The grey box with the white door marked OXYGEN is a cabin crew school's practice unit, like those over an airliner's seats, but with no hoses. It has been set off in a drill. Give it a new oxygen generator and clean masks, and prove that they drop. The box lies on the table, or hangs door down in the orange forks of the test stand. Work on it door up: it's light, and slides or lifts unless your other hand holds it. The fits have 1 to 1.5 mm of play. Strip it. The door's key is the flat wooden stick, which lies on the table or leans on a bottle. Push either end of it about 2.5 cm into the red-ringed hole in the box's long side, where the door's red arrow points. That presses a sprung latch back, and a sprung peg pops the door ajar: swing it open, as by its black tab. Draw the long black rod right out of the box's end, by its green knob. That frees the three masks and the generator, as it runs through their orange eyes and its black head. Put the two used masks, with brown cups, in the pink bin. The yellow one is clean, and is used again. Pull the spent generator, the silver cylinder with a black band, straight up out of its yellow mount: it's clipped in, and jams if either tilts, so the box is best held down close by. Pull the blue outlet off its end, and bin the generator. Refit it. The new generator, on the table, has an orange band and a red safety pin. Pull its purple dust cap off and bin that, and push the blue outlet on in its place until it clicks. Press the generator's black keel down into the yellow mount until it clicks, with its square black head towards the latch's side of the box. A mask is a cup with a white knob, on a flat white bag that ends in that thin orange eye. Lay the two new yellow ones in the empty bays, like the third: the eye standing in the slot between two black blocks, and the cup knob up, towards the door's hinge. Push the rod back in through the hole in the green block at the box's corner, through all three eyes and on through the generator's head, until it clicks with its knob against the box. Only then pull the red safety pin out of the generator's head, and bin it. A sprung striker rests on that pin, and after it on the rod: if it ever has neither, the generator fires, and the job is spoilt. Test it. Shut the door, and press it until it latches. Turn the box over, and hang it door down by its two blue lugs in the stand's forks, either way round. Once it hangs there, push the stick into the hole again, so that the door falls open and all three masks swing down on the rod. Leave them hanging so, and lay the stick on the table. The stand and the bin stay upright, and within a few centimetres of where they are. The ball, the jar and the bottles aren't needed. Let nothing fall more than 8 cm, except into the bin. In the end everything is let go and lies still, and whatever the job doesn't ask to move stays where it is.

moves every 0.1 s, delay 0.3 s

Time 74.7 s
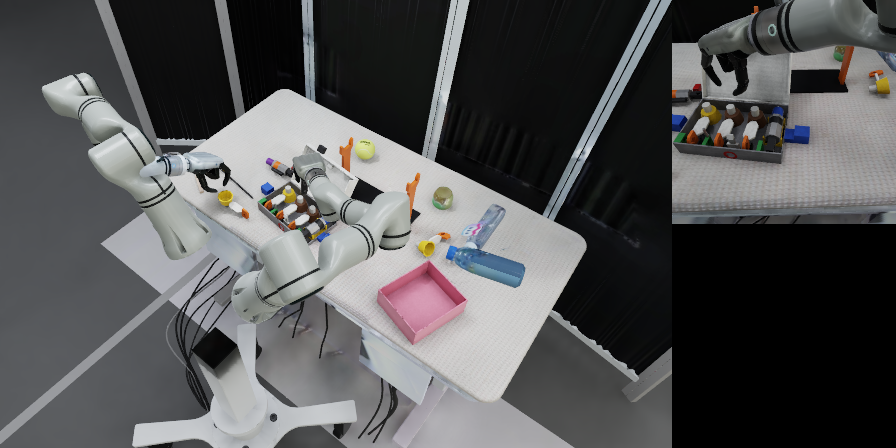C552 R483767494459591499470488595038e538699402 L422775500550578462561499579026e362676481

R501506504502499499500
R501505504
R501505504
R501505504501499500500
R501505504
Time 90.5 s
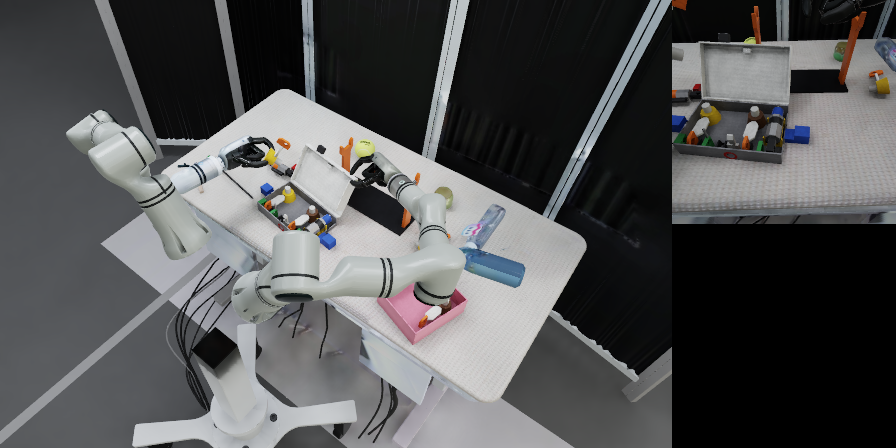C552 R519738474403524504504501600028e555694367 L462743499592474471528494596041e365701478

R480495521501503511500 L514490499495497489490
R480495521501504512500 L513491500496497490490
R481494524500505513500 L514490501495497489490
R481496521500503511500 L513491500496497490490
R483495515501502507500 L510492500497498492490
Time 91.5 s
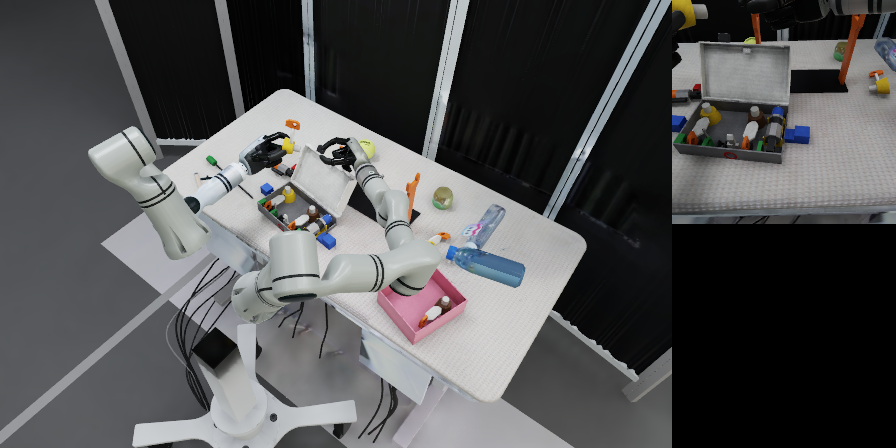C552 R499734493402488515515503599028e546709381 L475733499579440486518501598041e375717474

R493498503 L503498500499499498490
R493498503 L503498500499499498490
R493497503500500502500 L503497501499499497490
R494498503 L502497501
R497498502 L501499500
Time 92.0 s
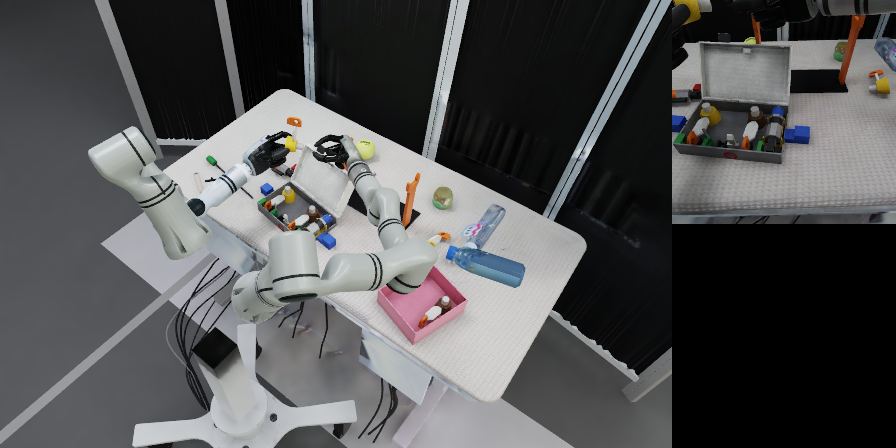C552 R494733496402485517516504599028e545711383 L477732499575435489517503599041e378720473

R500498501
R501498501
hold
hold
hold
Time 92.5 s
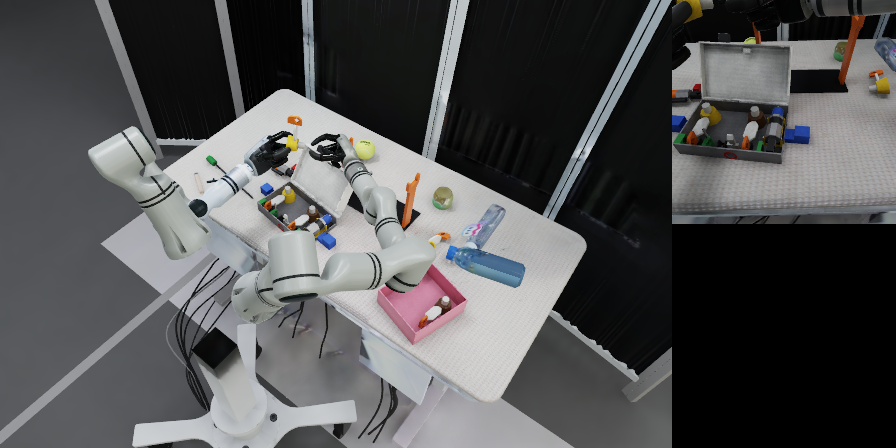C552 R492733496403484516516504599028e544711384 L477731499574433490516503599041e379721472

hold
R495498502
R490498502500500502500
R488498502
R493499501
R494499501
R493499501
R492498501
R492499501
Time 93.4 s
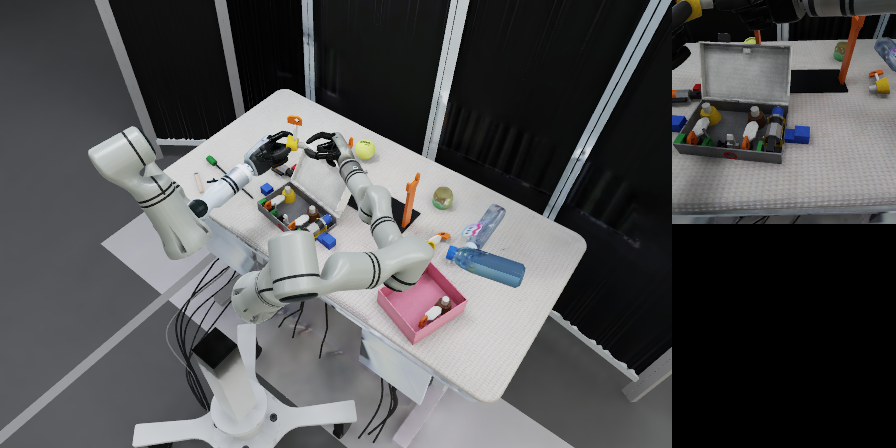C552 R489732497403482517516504599028e543712385 L477731499574433490516503599041e379721472

R492500501
R495500500
R498501499
R499502499
hold
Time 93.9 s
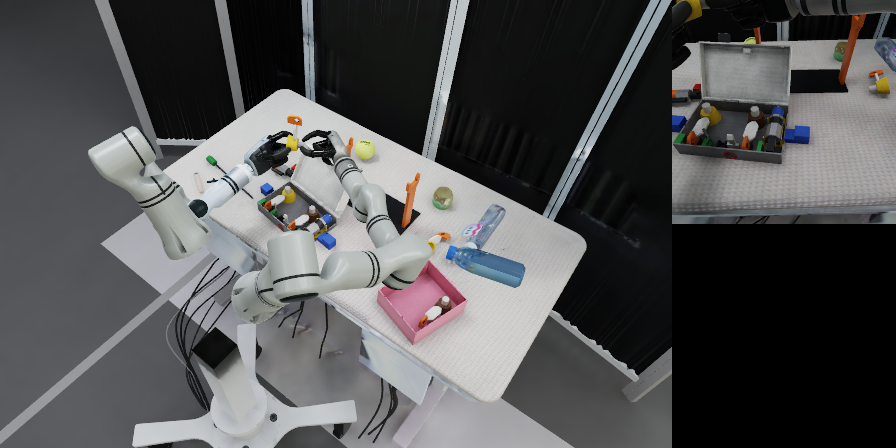C552 R486731498403482517516504599028e543712386 L477731499574433490516503599041e379721472

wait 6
R500500500500500500469
R500500500500499500469
R500500500500500500490
R500500500500500500490
R500500500500500500490
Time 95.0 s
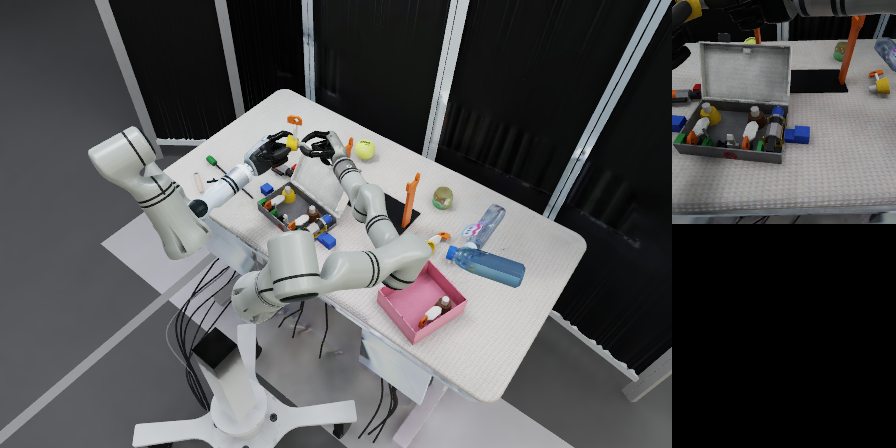C552 R485731498403482516516504599016e542712386 L477731499574433490516503599041e379721472

R500500500
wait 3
L500500500500500500522
L500500500500500500522
L500500500500500500517
L500500500500500500506
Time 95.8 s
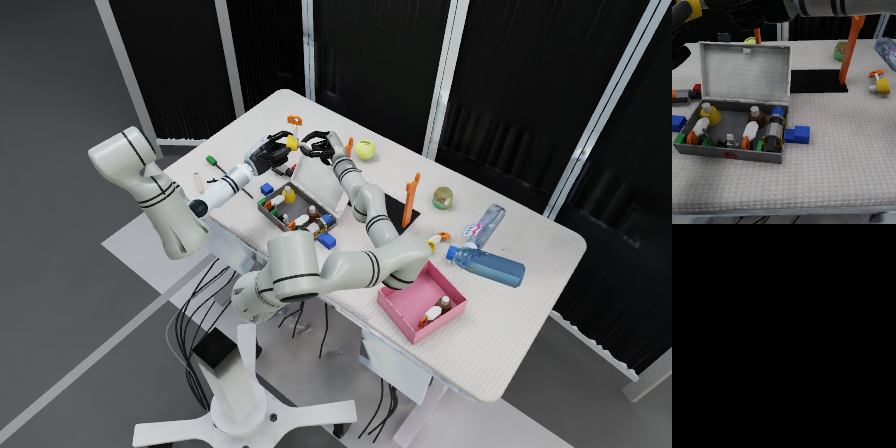C552 R485731498403482516516504599016e542712386 L477731499574433490516503599041e379721472

hold
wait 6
L488509502
L477519503
L473525504
R500503499501497495490 L472506501
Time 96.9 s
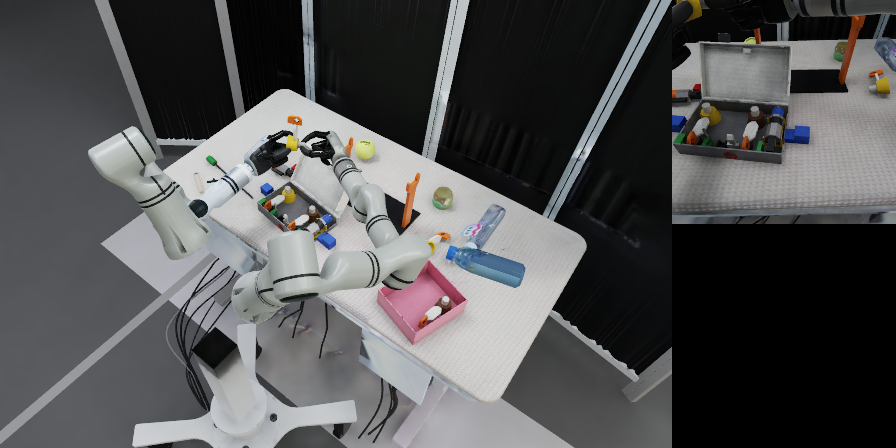C552 R485731498403482516516504599016e543712386 L477731499573433490516503599050e378721472

R499506498502495490490 L470488499
R498506497502495489490 L472481500501499499500
R496506497502494489490 L476479497
R497507497502494488490 L478475494
R498507497502494489490 L478473494499500501500
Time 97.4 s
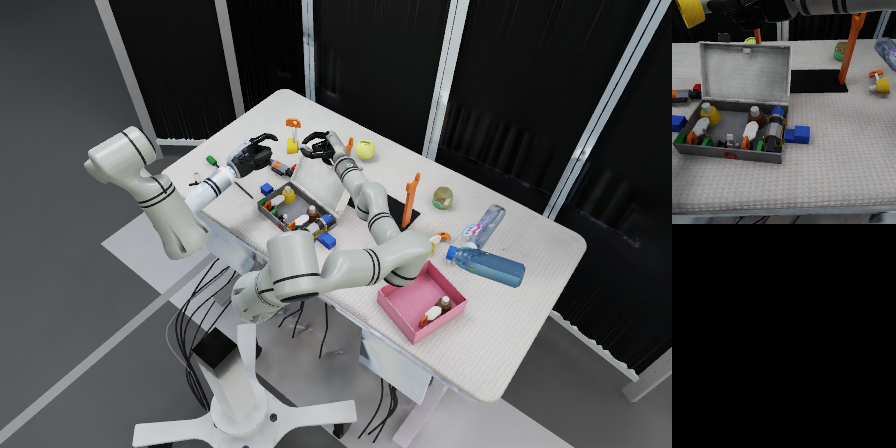C552 R485733497401490512512502599016e543710387 L463733500573433490516503599050e370716471

R498509496503493487490 L487486497
R498510495503492484490 L495497500
R497511494503491484490
R498511494504490484490
R499512493504491484490
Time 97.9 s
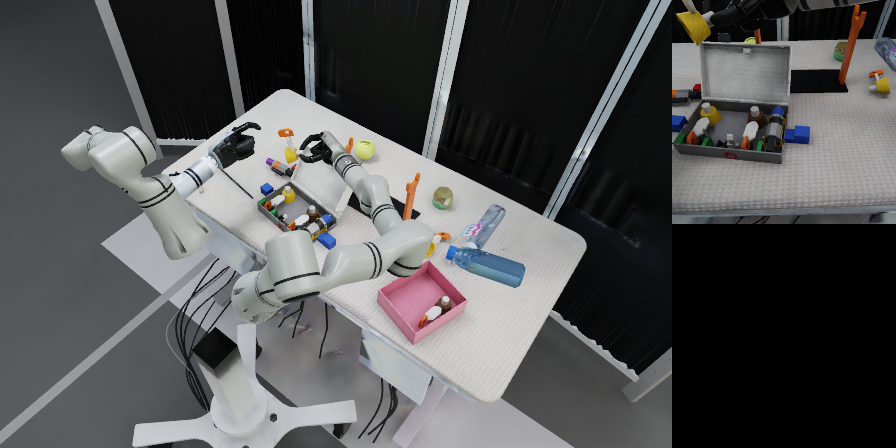C552 R484737495401511501500496600016e544705390 L455723498573433491515503599051e362707471

R498512493504491484490
R498512492504490484490
R498512492504490484490
R500513493504491484490
R499513493505491484490
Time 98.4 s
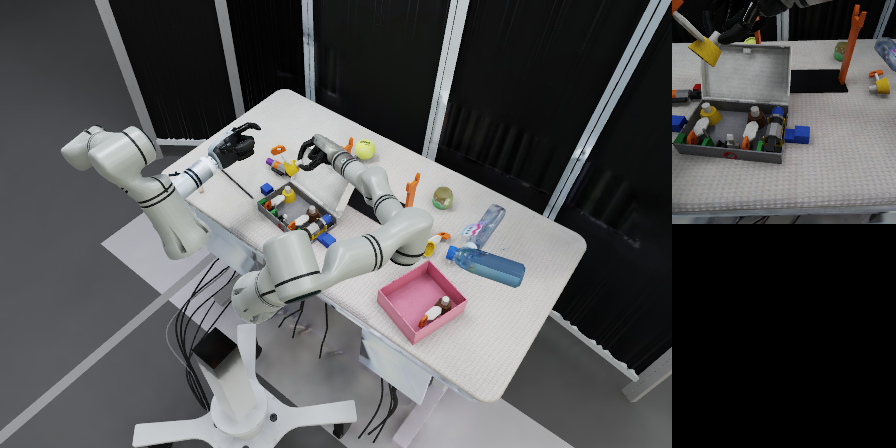C552 R484743492409540487482492598016e545699393 L455723498573433491515503599051e362707471

R498512493505490484490
R498512493505490485490
R498513494506491485490
R497514495506491485490
R497513498506491485490
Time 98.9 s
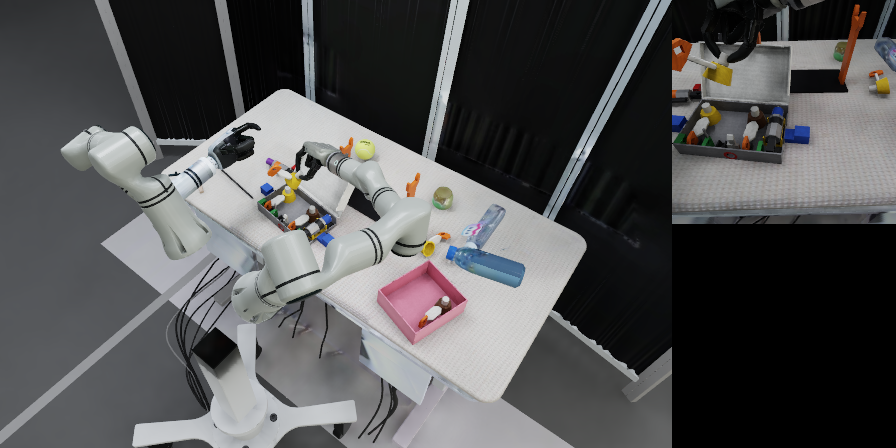C552 R484750488428565477464492593016e545695395 L454723498574433491515503599051e362707471

R497512500507491485490
R497513502508491485490
R496513504508491485490
R496513507508492485490
R497513511509492486490
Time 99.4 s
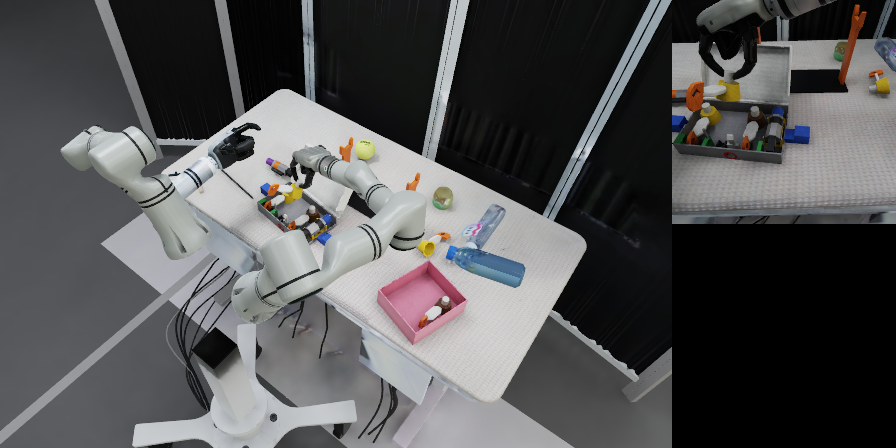C552 R483757487452585476447494585016e543694398 L454724498574433491515503599051e362707471

R497513515509493486490
R497512517509494487490
R497506511506495491490
R498508505503498496490
R499511505503499497490
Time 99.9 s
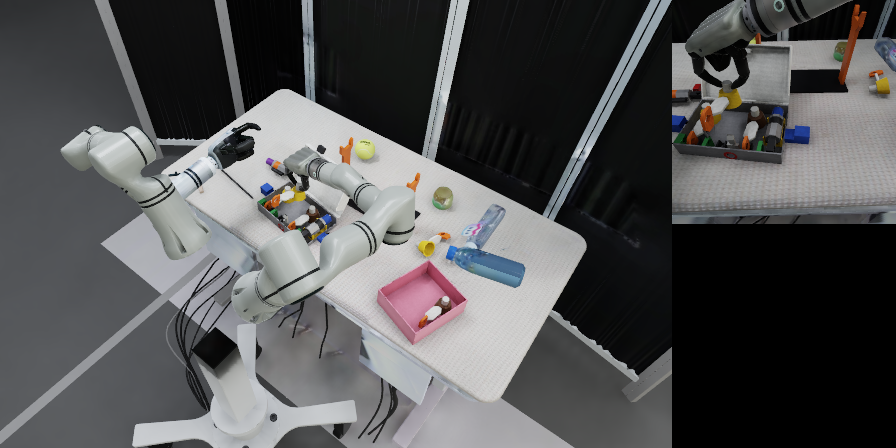C552 R482764492479597486435497576016e539696402 L454724498574433491515503599051e362707471

R499512503
R500509503501499499490
R500507502
R499507502501500499490
R500506502501500499490
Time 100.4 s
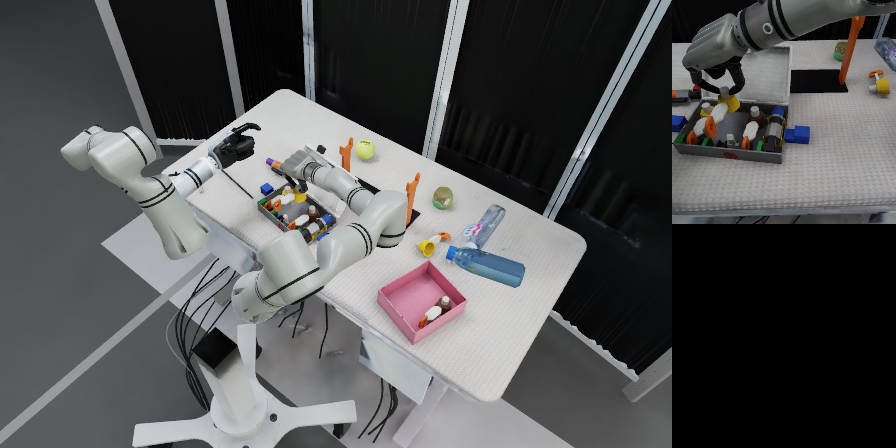C552 R482770495488599490432499573016e536701404 L454724498574433491515503599051e362707471

R500506503502499499490
R500506502
R499503500
hold
hold
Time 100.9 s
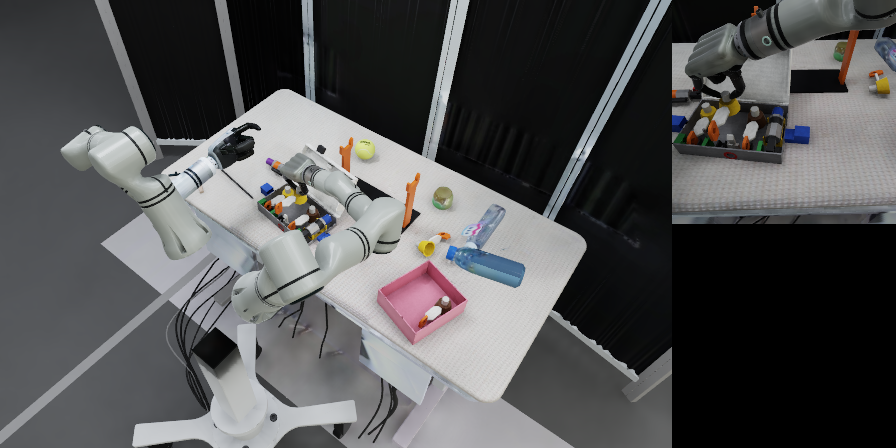C552 R482773496490599492431499572016e534705404 L454724498574433491515503599051e362707471

hold
R500506501500501499490
R501512501500502499490
R500515499
R500509499
R500506500
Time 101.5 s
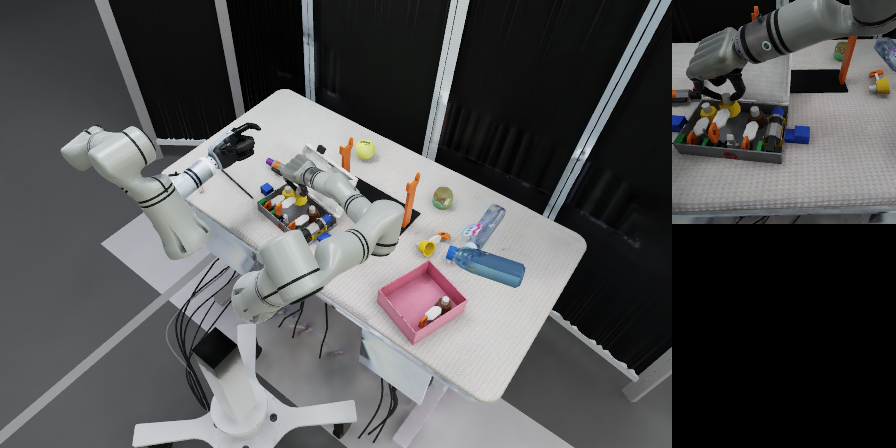C552 R482775496490599492431499573016e533707403 L454724498574433491515503599051e362707471

R500506501
R499508500
R499507500
R500507499
R500507499
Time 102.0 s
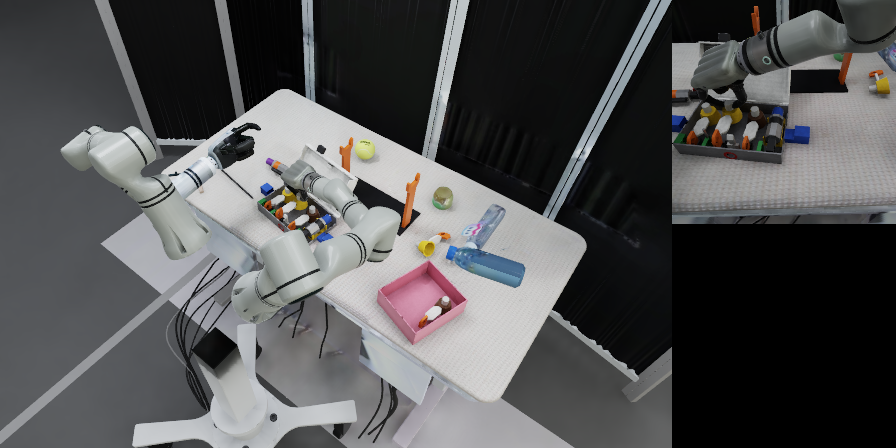C552 R482780496491599492432499573016e531712402 L454724498574433491515503599051e362707471

R500504500
hold
hold
hold
R500501500500501500522
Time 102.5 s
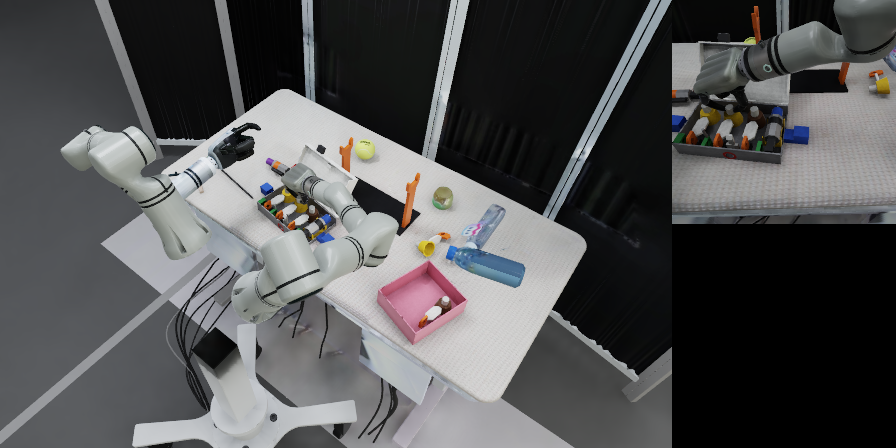C552 R482782496490599492432499573016e529715402 L454724498574433491515503599051e362707471

R500501500500501500522
R500500500500500500514
hold
hold
hold
hold
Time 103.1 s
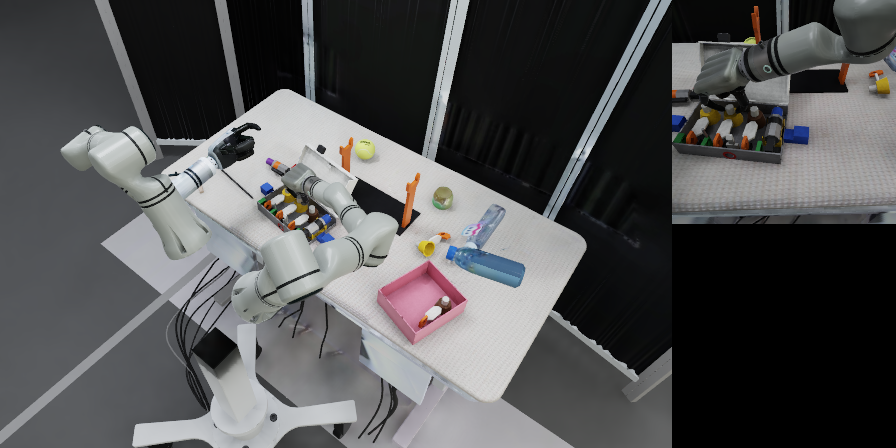C552 R482783496490599492432499574025e529714402 L454724498574433491515503599051e362707471

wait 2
R500480499
R501459498
R512465492
R520483485
R520494482
R515495486500501499500
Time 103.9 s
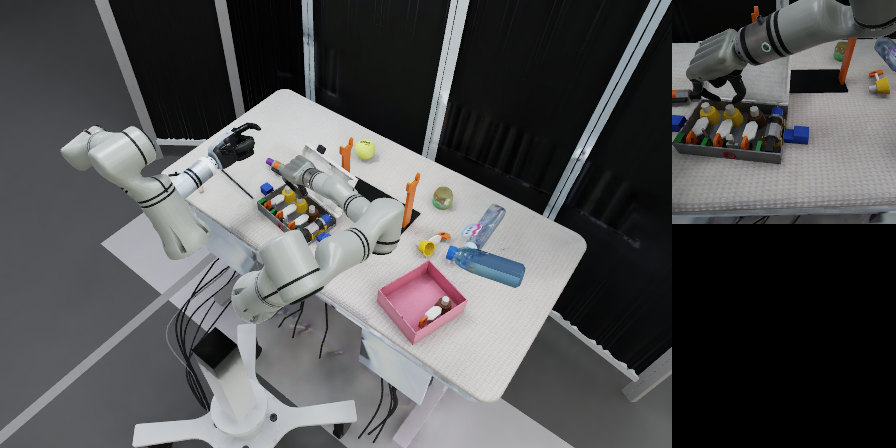C552 R482773495489599492432498574026e534705403 L454724498574433491515503599051e362707471

R509503490
R506509493
R504510494
R503508496
R502507497
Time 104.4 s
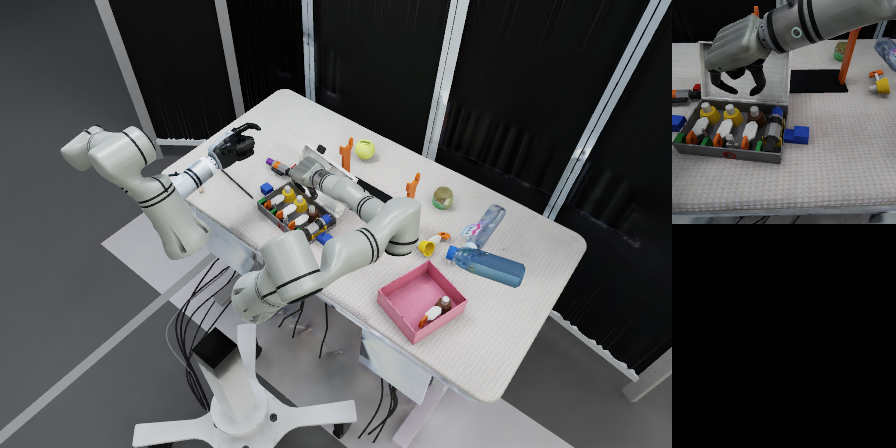C552 R489769489491599493432499574026e542699398 L454724498574433491515503599051e362707471

R502507497
R502507497
R503507497
R501504498
hold
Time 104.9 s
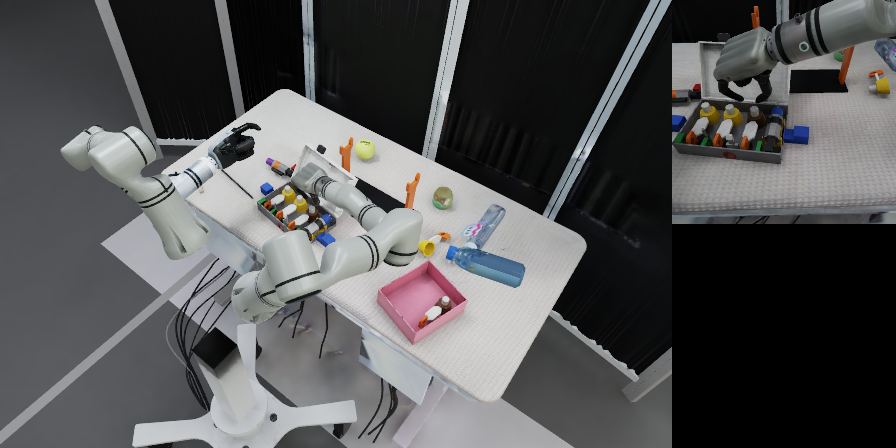C552 R491774487491599493432499574026e542704395 L454724498574433491515503599051e362707471

hold
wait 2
R500506500500501500500
R500511500
R501512499
R500506500
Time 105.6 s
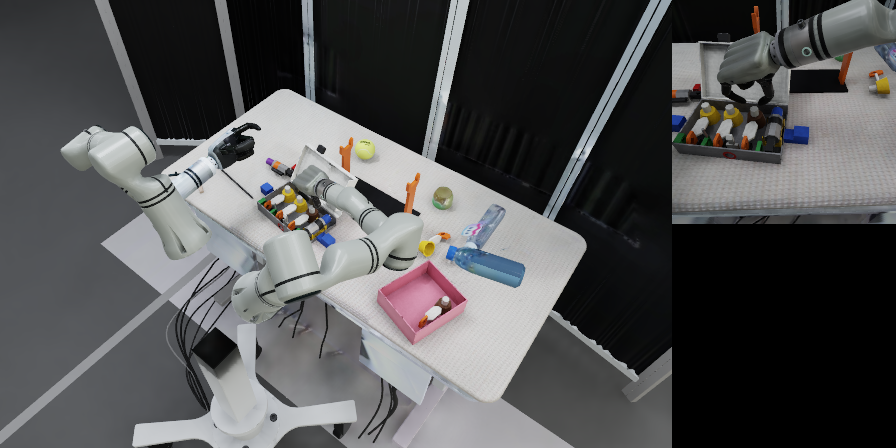C552 R491775486491599493433499574026e541706394 L454724498574433491515503599051e362707471

R500504500
R501506500
R501508500
R500508500
R500506500
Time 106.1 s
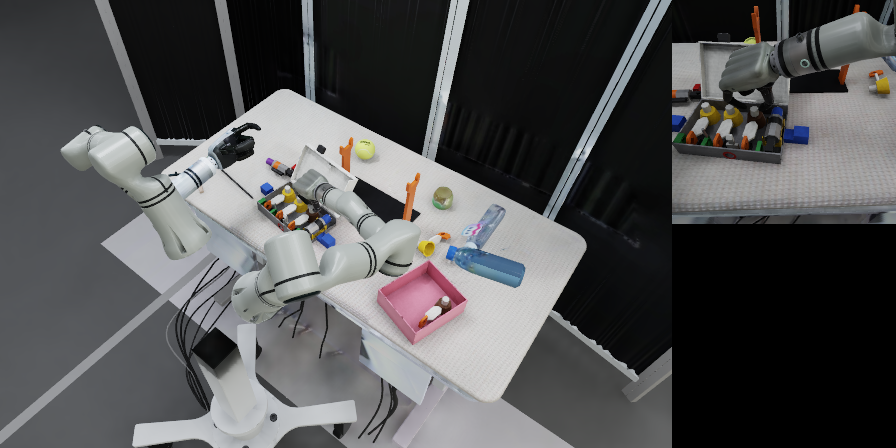C552 R491780486491599493433499574026e540710393 L454724498574433491515503599051e362707471

R500503499
hold
hold
hold
R500500500500500500470
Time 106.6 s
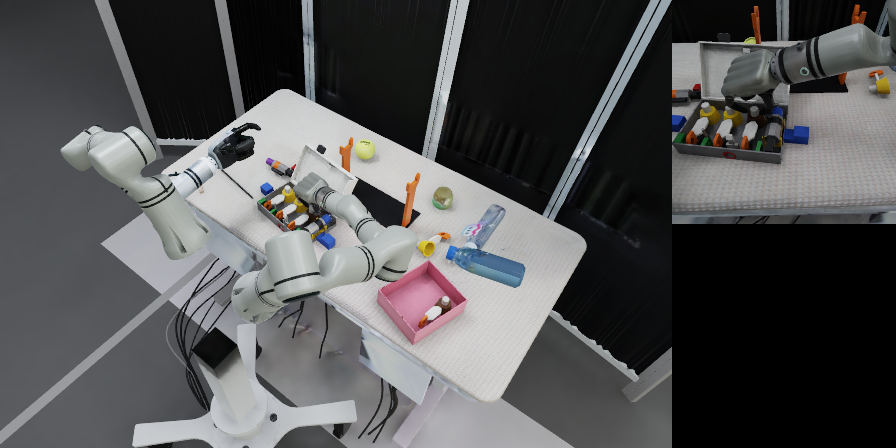C552 R491782486491599493433499574026e538714392 L454724498574433491515503599051e362707471

R500500500500500500470
R501500500500500500490
R501500500500500500490
R500500500500500500490
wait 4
R500478500
R500456500
R510450496501501499490
R518456488
